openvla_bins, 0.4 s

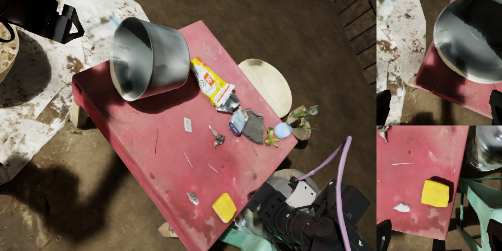R 184 198 605, -18 8 98, 73 68 8, 90. L -267 -209 528, 21 -7 98, 91 37 -17, 90. Camera 698, 41 -34 -85

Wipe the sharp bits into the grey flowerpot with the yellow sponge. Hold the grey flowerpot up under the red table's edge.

104 144 160 114 126 142 255 158 152 155 135 175 97 176
